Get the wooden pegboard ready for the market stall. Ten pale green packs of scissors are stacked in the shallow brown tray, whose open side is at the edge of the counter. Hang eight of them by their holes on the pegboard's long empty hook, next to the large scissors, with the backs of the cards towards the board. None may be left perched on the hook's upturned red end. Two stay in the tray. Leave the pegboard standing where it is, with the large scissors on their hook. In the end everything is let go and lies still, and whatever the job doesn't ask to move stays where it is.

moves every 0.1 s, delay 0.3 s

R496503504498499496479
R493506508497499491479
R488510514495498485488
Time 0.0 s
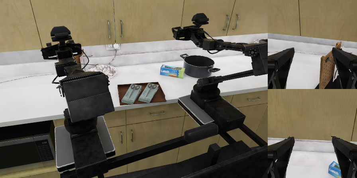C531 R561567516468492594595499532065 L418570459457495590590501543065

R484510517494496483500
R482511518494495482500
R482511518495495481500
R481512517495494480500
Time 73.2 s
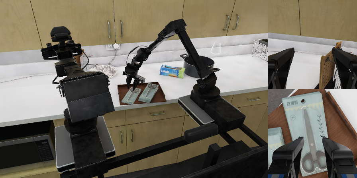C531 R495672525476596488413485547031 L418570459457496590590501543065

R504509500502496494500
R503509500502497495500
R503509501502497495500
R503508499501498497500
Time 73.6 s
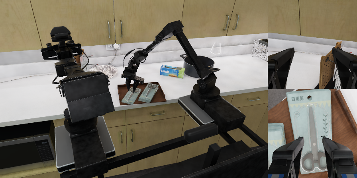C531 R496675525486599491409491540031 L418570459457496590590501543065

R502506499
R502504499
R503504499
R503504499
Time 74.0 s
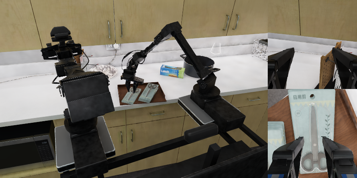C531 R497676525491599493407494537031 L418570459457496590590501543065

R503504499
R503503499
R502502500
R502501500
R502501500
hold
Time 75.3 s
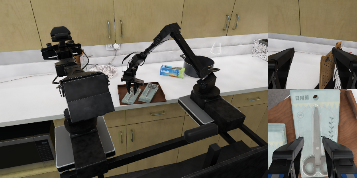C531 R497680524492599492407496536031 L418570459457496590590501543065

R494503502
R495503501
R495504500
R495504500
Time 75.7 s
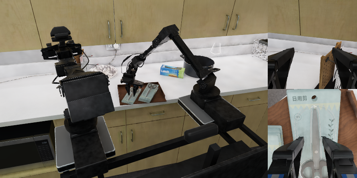C531 R497683525493599492407496536031 L418570459457496590590501543065

R496504499
R496504499
R497504499
R497504499
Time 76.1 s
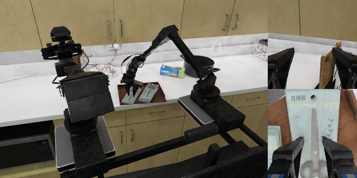C531 R496683525492599493407495536031 L418570459457496590590501543065

R497504499
R497504499
R497504499
R498504498
R498504498
R498504498
R497503498
R498504498
R498504498
R497503498
R498504498
R498504498500499500494
R497503498500499500494
R498504498500499500488
R498504498500499500488
R499504498500500500488
R500503498500500500489
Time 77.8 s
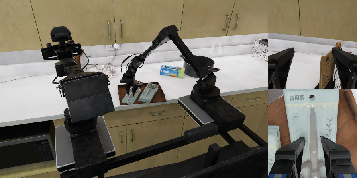C531 R496683525492599493407495536027 L418570459457496590590501543065

R500504498500500500489
R501504497499500499494
R501504497499500499494
R500499497500500499494
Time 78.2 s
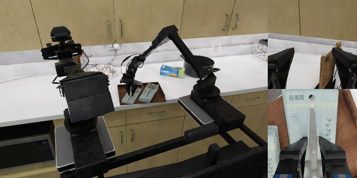C531 R495683526491599494407494535019 L418570459457496590590501543065

R500495498500499500504
R500490497
R500485497
R499484498
R498486500
R496487502
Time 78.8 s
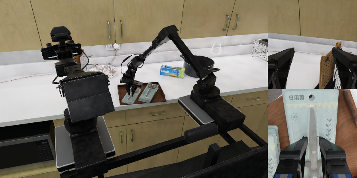C531 R496683525492599493407495535019 L418570459457496590590501543065

R496488502
R496488502
R496488502
R496491501
R498495501
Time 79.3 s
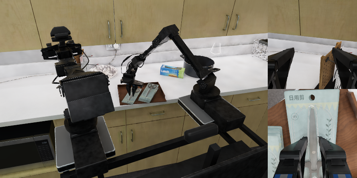C531 R497682524493599493407496535019 L418570459457496590590501543065

R499497500
R499498500
hold
hold
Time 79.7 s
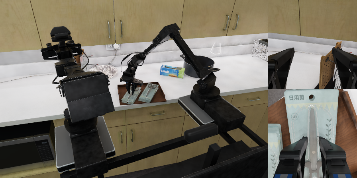C531 R496680525492599493406494535019 L418570459457496590590501543065

hold
R499493499498502502500
R499485499497504504500
R498478500495506508500
R499476501494508511500
R499477502493510512500
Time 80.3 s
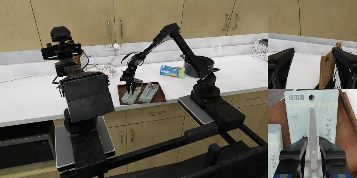C531 R495678524490599493407494536019 L418570459457496590590501543065

R499478502493511512500
R496478502493511513500
R495479500493510513500
R495479500493510512500
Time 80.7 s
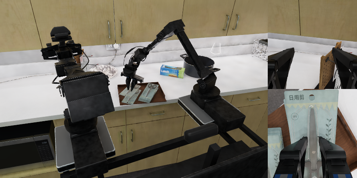C531 R494671523480597488410487542019 L418570459457496590590501543065

R494479500492511512500
R494480499492510513500
R494482499492510513500
R493483500492511513500
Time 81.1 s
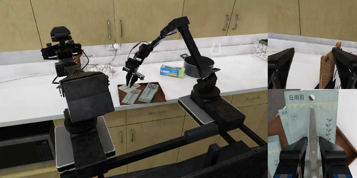C531 R492663522463591483419477554019 L418570459457496590590501543065

R492483500492511512500
R491483499492511512500
R491484498492510512500
R490484499492510513500
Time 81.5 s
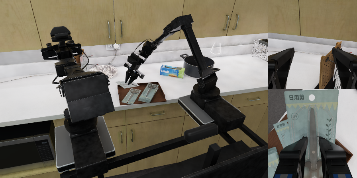C531 R489656521448583480429471564019 L418570459457496590590501543065

R491485499492510513500
R490485500492511513500
R490485500492511513500
R489486500491511513500
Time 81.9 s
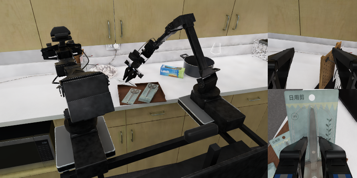C531 R485650520434572479441467573019 L418570459457496590590501543065

R489487500491511512500
R489489500492510512500
R488489499492510513500
R488489500492510513500
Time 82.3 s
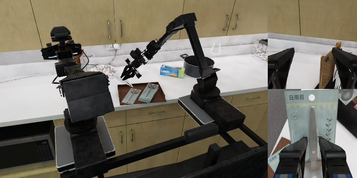C531 R481646518424562481452466581019 L418570459457496590590501543065

R487490498491510513500
R486493497491509512500
R486494496491509512500
R486497496490509512500
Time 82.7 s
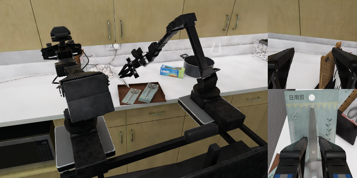C531 R477641518412546487469467589019 L418570459457496590590501543065

R487500497490509512500
R487503497490509512500
R487504497490509511500
R488505498490509511500
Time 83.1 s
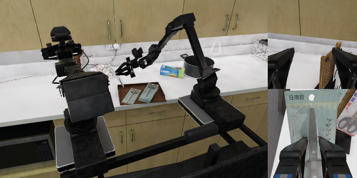C531 R472635517405531493483470594019 L418570459457496590590501543065

R488505498490509511500
R488506499490509512500
R488508499490509512500
R488508500491509511500
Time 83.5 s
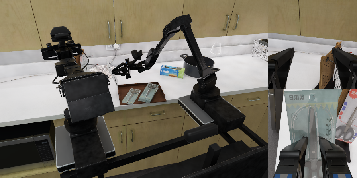C531 R467633517401516500497478597019 L418570459457496590590501543065

R488508501491509511500
R489508501492509510500
R489506503493508510500
R490506504494507509500
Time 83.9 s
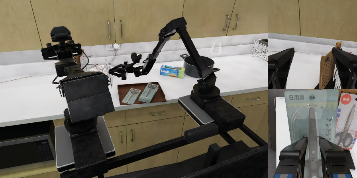C531 R462631516401502510509488599019 L418570459457496590590501543065

R491507504495506508500
R489510505497504505500
R486513504
R489512503
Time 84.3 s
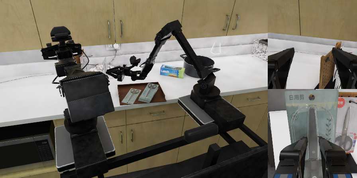C531 R459631516402492519519497598019 L418570459457496590590501543065

R491512503
R492513503
R492512503
R492512502
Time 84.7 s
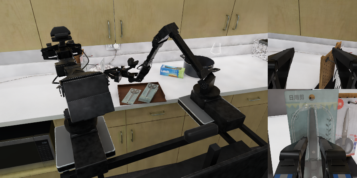C531 R455632517403489521521499598019 L418570459457496590590501543065

R492512502
R493512502
R494511501
R494511502
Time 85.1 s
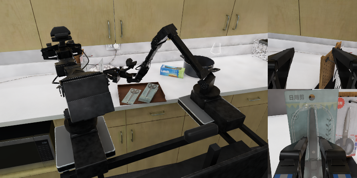C531 R453633517403489521522498598019 L418570459457496590590501543065

R495510501
R497510501
R498508501
R499509502
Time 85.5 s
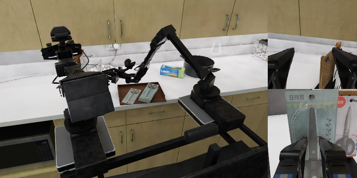C531 R451634518403489521522498598019 L418570459457496590590501543065

R499509502
R499508502
R500507501
R500503501
hold
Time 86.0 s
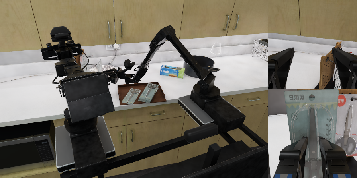C531 R450635518403489521522498598019 L418570459457496590590501543065

hold
hold
R498501501
R496502502
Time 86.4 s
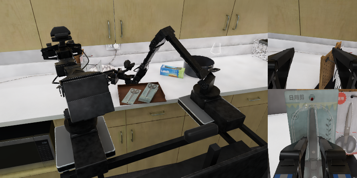C531 R450637518403490521522499598019 L418570459457496590590501543065

R494502502
R493502500
R492503499
R492503498
R495502499
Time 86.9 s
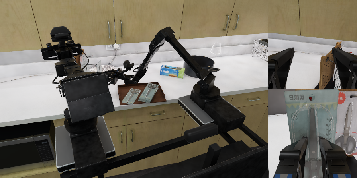C531 R449637519403489522522499598019 L418570459457496590590501543065

R497501499
hold
hold
hold
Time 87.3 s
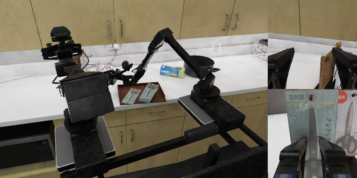C531 R447638519403489522522499598019 L418570459457496590590501543065

R497502500
R494503500
R490504500
R488503500
R482501501
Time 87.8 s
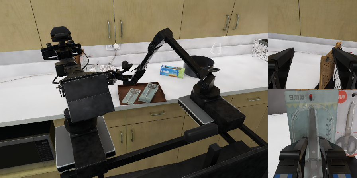C531 R446638519403489522522499598019 L418570459457496590590501543065

R478500502
R478500502
R486499501
R489500501
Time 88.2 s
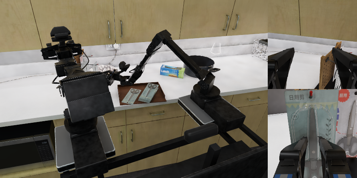C531 R442639520403489522522499598019 L418570459457496590590501543065

R489499502
R489499502
R489498500
R490499500
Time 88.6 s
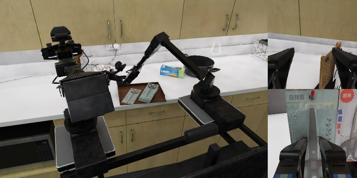C531 R436640521403490522522499598019 L418570459457496590590501543065

R490498501
R491498502
R493498501
R496499500
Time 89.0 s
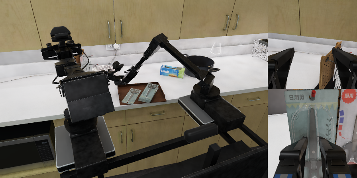C531 R433640521403490522522499598019 L418570459457496590590501543065

R498498500
R498498499
hold
R499498499
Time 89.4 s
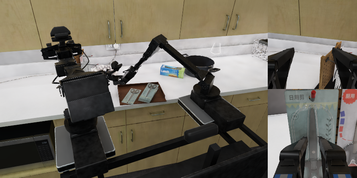C531 R431640522403490522522499598019 L418570459457496590590501543065

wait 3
R500499500500499500514
R500500500500499500514
R509501499500500500510
R518501499
R532503499501499497500
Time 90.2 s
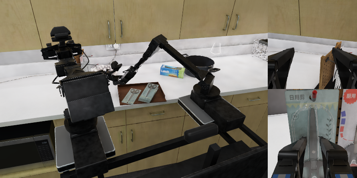C531 R431640521403490521522499598022 L418570459457496590590501543065

R540497501503498496500
R544493505505498495500
R544495506507495491500
R543498503509492487500
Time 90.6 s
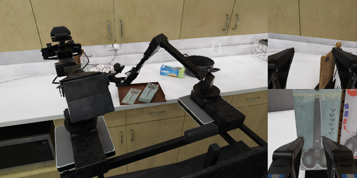C531 R437643518402492519519500598031 L418570459457496590590501543065

R544500503510490484500
R546503504510490483500
R547505503510490482500
R547507503510490482500
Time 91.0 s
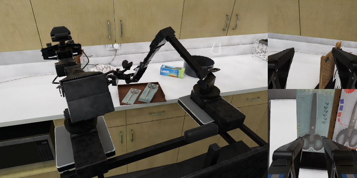C531 R451643519401503511510490599031 L418570459457496590590501543065

R532504502506493488500
R532505503506494489500
R537507501506492486500
R530504501505494489500
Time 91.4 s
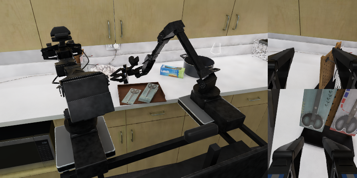C531 R465645521402521500495478597031 L418570459457496590590501543065

R535505506506494488500
R538509504507492486500
R531507502505494489500
R533507504505495488500
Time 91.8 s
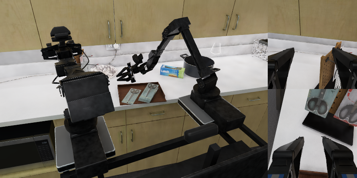C531 R475647521406535493483472594031 L418570459457496590590501543065

R538510503506493486500
R530507503505495489500
R533508504506494489500
R537511503507492486500
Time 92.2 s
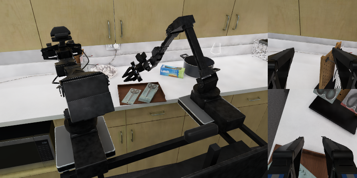C531 R485649522413548488470468590031 L418570459457496590590501543065

R542513504508491483500
R544514506508491482500
R543515505509490482500
R541515506509490482500
